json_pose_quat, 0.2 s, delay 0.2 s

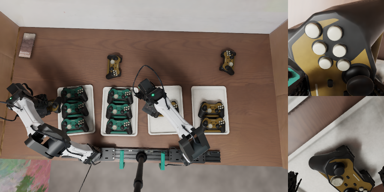R 285 -57 108, 3 -4 -100, 86 -51 5, 91. L 244 515 116, -3 1 -100, 95 32 -2, 63. Camera 142 8 1147, 17 -1 -99, 2 -100 1
{"right": {"position": [0.285, -0.057, 0.108], "rotation": [0.024, 0.867, 0.497, 0.006], "gripper": 0.091}, "left": {"position": [0.244, 0.515, 0.116], "rotation": [0.014, -0.584, -0.812, 0.003], "gripper": 0.063}}

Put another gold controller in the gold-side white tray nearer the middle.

{"right": {"position": [0.317, -0.126, 0.114], "rotation": [0.057, 0.905, 0.419, 0.042]}, "left": {"position": [0.274, 0.452, 0.134], "rotation": [0.027, -0.724, -0.689, -0.015], "gripper": 0.022}}
